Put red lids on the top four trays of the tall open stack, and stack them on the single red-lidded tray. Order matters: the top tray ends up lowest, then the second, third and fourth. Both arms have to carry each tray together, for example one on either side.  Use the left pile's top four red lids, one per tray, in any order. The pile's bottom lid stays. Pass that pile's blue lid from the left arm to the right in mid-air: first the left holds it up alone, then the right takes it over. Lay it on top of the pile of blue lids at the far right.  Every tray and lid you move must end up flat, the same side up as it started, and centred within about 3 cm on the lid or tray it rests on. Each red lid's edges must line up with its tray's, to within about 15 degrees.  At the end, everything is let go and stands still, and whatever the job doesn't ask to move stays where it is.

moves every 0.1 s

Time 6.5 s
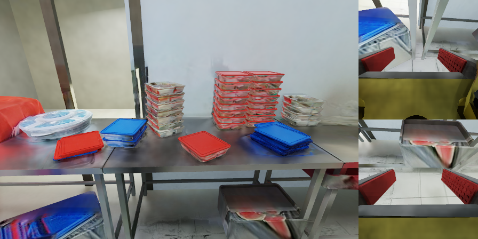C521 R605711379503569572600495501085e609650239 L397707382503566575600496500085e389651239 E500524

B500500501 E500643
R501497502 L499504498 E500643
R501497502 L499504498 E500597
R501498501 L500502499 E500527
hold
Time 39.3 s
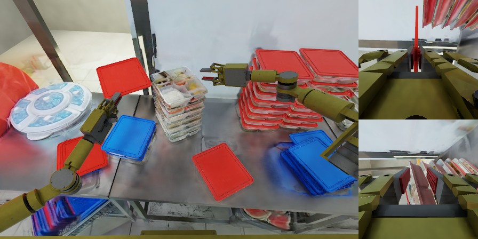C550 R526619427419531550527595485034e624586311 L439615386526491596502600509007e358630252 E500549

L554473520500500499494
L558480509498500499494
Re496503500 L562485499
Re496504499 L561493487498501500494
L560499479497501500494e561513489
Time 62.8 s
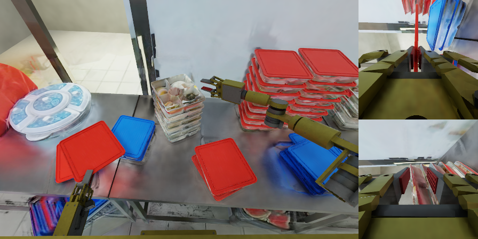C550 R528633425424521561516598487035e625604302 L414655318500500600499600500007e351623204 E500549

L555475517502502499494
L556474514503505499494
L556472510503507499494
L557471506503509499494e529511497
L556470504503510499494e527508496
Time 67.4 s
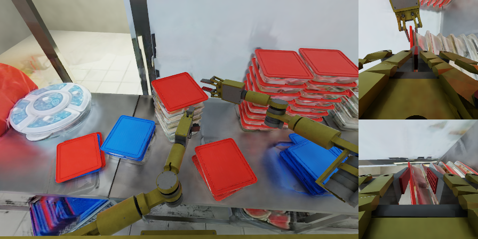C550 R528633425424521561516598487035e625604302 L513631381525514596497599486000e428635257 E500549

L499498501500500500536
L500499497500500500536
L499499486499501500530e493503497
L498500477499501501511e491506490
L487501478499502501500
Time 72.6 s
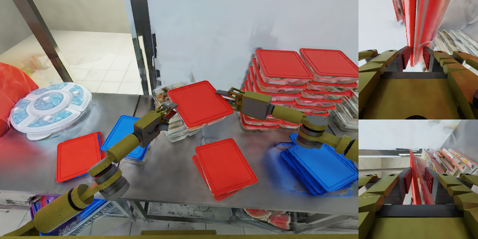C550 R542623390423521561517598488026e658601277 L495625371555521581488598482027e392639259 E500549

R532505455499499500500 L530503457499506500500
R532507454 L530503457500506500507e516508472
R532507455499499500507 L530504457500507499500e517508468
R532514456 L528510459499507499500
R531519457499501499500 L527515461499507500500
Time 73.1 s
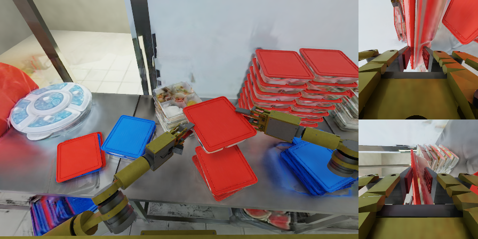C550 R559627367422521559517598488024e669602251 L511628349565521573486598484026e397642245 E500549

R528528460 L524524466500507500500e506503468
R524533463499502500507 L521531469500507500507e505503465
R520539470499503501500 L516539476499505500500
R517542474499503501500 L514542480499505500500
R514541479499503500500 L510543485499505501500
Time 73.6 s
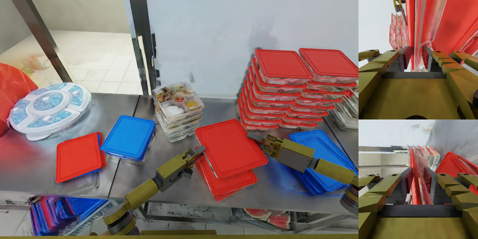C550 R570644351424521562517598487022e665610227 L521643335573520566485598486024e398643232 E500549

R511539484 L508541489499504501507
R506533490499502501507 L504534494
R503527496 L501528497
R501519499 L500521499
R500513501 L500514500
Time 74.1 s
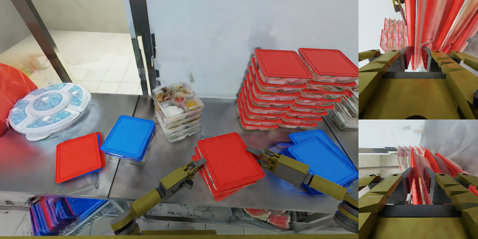C550 R573662345426522563517598485020e657617219 L524662332575522563484598486022e401643225 E500549

R499508500 L500509500500501500507
R499505500500500500507 L500506500
R500503500 L500503500e504499495
Le504499495
hold
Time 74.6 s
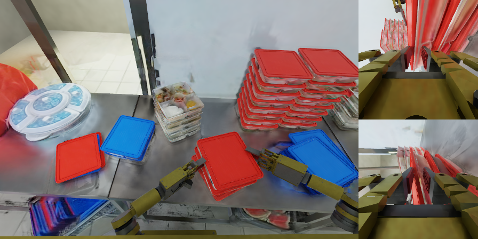C550 R573662346426521564516598486020e656619220 L523663333575521562484598487022e402643223 E500549

hold
hold
R505499501500500500514 L494498498500499500514
R512499503500500500513 L487498497500499500511
R520498506500500500510 L478498496500501500508
R526495510 L471498495
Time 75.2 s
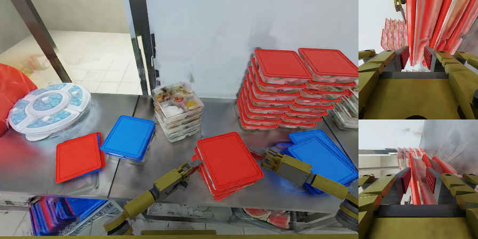C550 R578663347425521563516598486031e657617221 L517662331576521562484598486032e394642225 E500549

R519487516501500501500 L469498504500504501500
R510480521503500502500 L468496515500507501500
R503468530504500504500 L461493528501509502500
R499459537504500505500 L454492536500511502500
R492460541504500504500 L448493539500509503500
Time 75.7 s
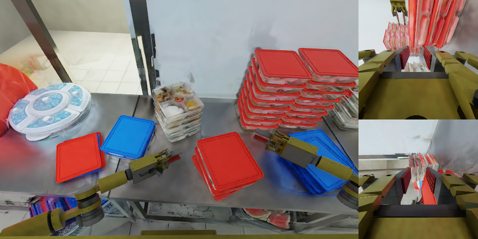C550 R582648362424513564509599491031e659617233 L496658342584522550482598487032e363633250 E500549

R486465542504499503500 L444492539500505505500
R475473543503499502500e498498545 L442494534499501505469
R467483543e494499545 L442496531499497506469
R457491542499499499500 L440497527497493506481
R453496543 L439498523497490506500
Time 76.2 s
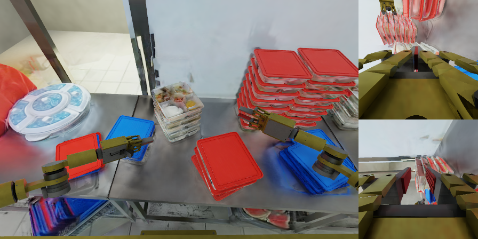C550 R565639386424511564508599492031e655617257 L465656359579532552473595482000e340613262 E500549

R451498542499499498500 L439498521496487507500
R451497543499500498500 L438499519495485507500
R453499545499500498500 L438499518495485506500
R454502545498499498500 L439499518495485505500
R458504545498499497505 L439499518494484505500
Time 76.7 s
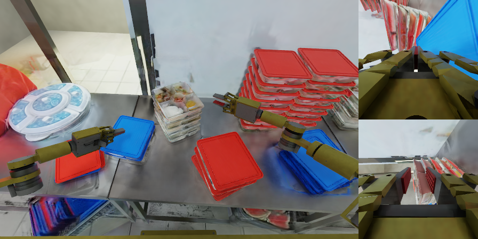C550 R540641409424517563513599489031e637615284 L431656370557546568471589464000e328600257 E500549

R461505544498500497505 L437499519494484506500e482466503
R470505536499500498505 L439498518494485505500e483463507
R477504528499500499500 L438498519494485505500
R485504518 L439499519494485504500
R490501511 L439499519494484504500
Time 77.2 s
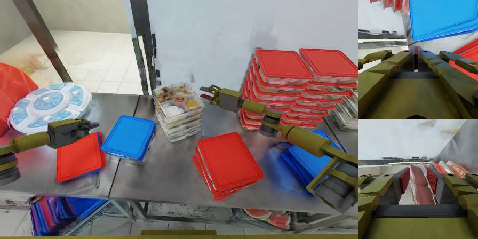C550 R527645425425521562516598486035e620609299 L397656379531559575479581445000e321586259 E500549

R496499506e495492508 L439508517493481503500
Re502494504 L441516516494478501500
L447528514496475501500
L453538511497473500500
L464543507498474499500
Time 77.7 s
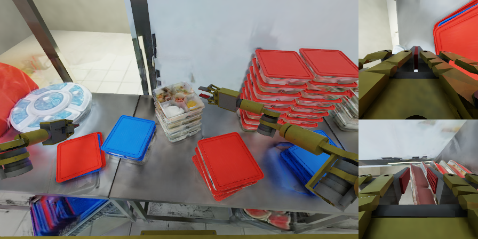C550 R526645425425521562515598486035e619608301 L366670387493566575506575434000e327594262 E500549

L471545505499475500500
L480538503500480500500
L485531502500484499500
L489520501500490499500
L495512500499494500500
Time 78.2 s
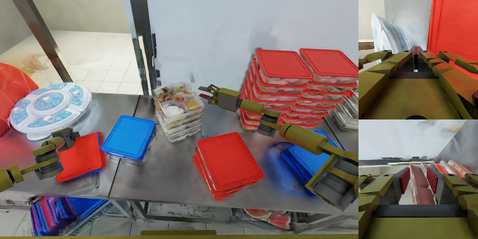C550 R526645425425521562515598486035e619608301 L356688388471567568526574438000e340612265 E500549

L497505501499497500500
hold
hold
hold
L500503500
L501506501
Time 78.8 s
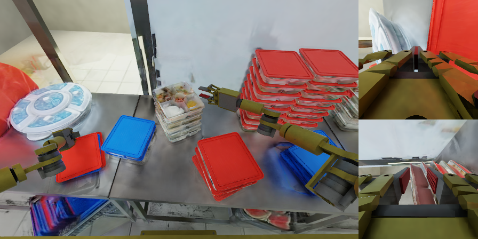C550 R526645425425521562515598486035e619608301 L355689388470567567527574438000e342613266 E500549

L501510501
L501512501
L503508496
L505504490
L507502483
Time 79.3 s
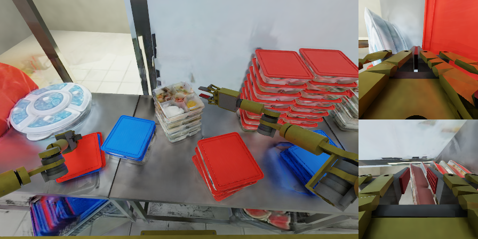C550 R526645425425521562515598486035e619608301 L357693386470567568528574439000e343615264 E500549

L509500479
L510501477
L511500477
L510501476
L511500477
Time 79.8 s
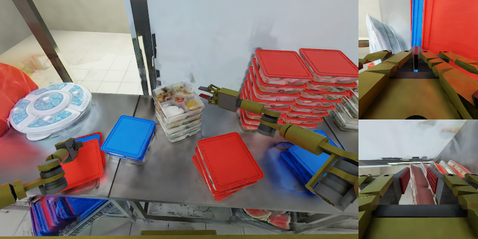C550 R526645425425521562515598486035e619608301 L362692376470567568527575439000e342617258 E500549

L508500482
L507501486
L504500492
L502500497
L500492500503502501500
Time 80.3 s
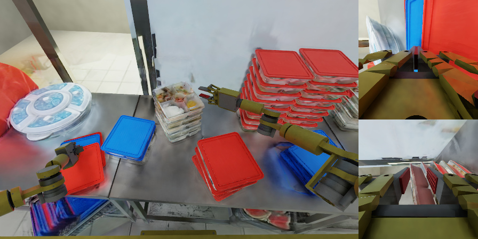C550 R526645425425521562515598486035e619608301 L365692370470566569527575439000e341618253 E500549

L499485502505503502500
L499482496507505503527
L501480491509508503527
L502489476508509504523
L504496466508509504506
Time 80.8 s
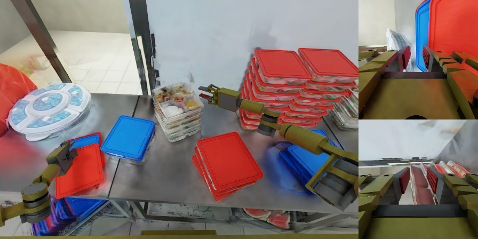C550 R526645425425521562515598486035e619608301 L366683364477553581515585449026e334613242 E500549

L508500451509512503500
L509499441511514503500
L509501435512515503500
L511500436512516503500
L511501434512517502500
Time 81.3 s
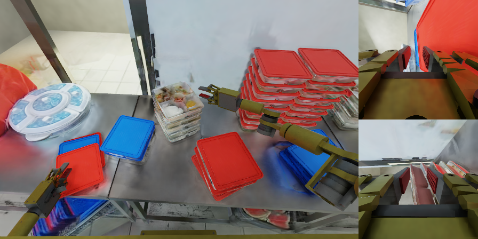C550 R526645425425521562515598486035e619608301 L372681333500531595502595469026e326602223 E500549

L511500436512516500500
L511500439512515500500e503500483
L510501444511513499500e507507484
L508507457509510499500
L506514468508508499500
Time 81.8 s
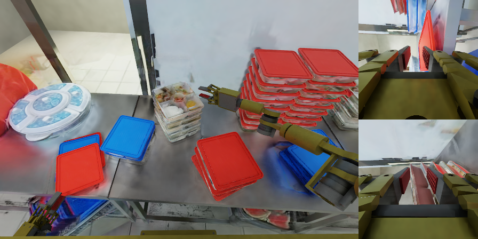C550 R526645425425521562515598486035e619608301 L377683304524510597498600490026e329604216 E500549

L504521481508505499500
L502529490506503499500
L500524501504501499500
L496519508503500500500
L496508511
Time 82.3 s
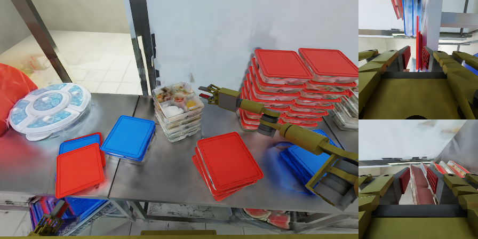C550 R526645425425521562515598486035e619608301 L377694301528501596500600499026e341619217 E500549

L496503512
L498499506
hold
hold
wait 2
L498500505
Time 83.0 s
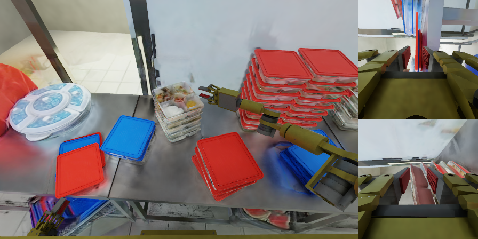C550 R526645425425521562515598486035e619608301 L376694304528500596500600500026e342620218 E500549

L496500510
L493499514
L492500516
L495501511
L498503505
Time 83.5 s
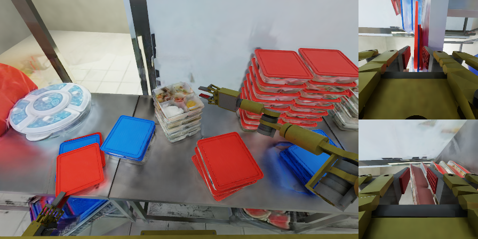C550 R526645425425521562515598486035e619608301 L373695310528500596500600500026e341620222 E500549

L499502502500499500474
L500500501500499500474
L500499500500500500485
L500500500500500500494
L500500500500500500494
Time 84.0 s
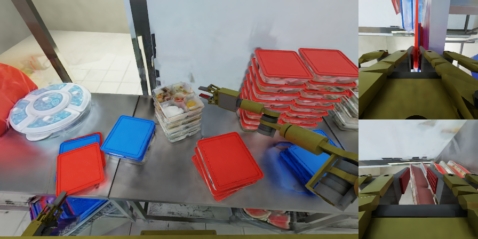C550 R526645425425521562515598486035e619608301 L373695312527500596500600501007e341620222 E500549

L500499500500500500494
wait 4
L500494500
L500488500
L500475499
L500463499
L498465499499499500494
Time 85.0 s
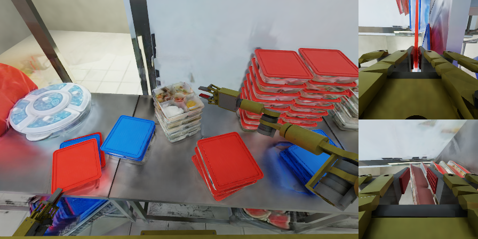C550 R526645425425521562515598486035e619608301 L373683312527500596500600500007e333611219 E500549

L496470500499498499494
L489475502500493499494
L483479505500488500494
L487480508500486500494
L491481509500485500494
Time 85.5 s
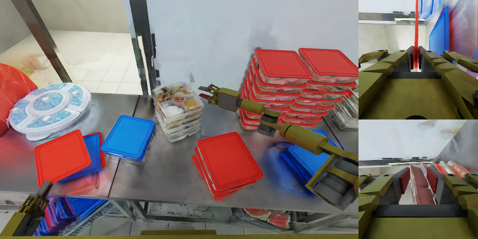C550 R526645425425521562515598486035e619608301 L367670315508500600499600500007e329604215 E500549

L503483511500489499494
L514484512501493499494
L530484514501496499494
L543484516
L551483518502500499494
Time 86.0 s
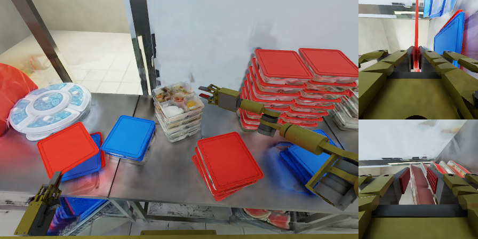C550 R526645425425521562515598486035e619608301 L381663322498500600499600500007e335610211 E500549

L555482519
L556481519502501499494
L557480518503502499494
L557480516502502499494
L557478513502502499494
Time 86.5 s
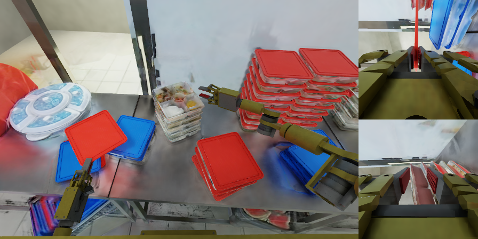C550 R526645425425521562515598486035e619608301 L413653331502497600499600503007e350625210 E500549

L557477510502504499494
L557477508501505499494
L557475504501506499494
L558474501502507498494
L557475502501507499494
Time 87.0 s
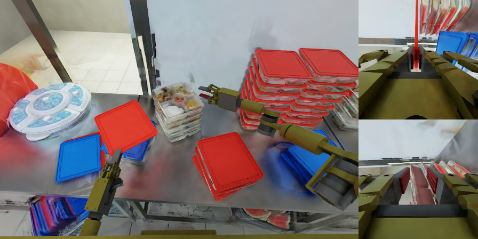C550 R526645425425521562515598486035e619608301 L445641334514494599500600506007e367634212 E500549

L558475504501506500494e539513495
L556479512501506499494e546513497
L555484520499505499494
L552489529499504500494
L549492537498504499494
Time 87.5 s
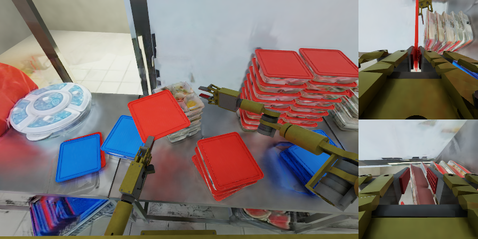C550 R526645425425521562515598486035e619608301 L475633344524495597501600505007e391641217 E500549

L543497544498502500494e550505525
L538501548498501500494e548502531
L532502545498501500494
L527501540498500500494
L521505530
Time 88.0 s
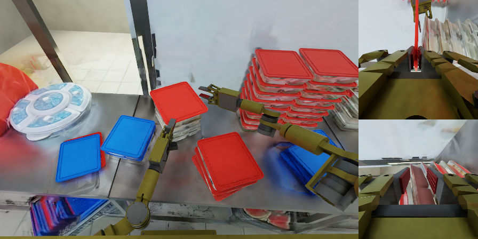C550 R526645425425521562515598486035e619608301 L494635366527499596501600501007e411642233 E500549

L515508521499500500494e505498532
L509514512e495499527
L504515505
L501512502
L501508501
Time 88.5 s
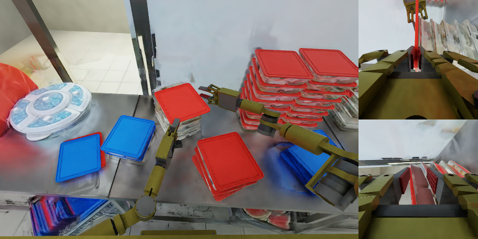C550 R526645425425521562515598486035e619608301 L497641371526500596500600500007e411642243 E500549

L500502501
hold
hold
hold
L500501500500500500520
L500502500500501500520
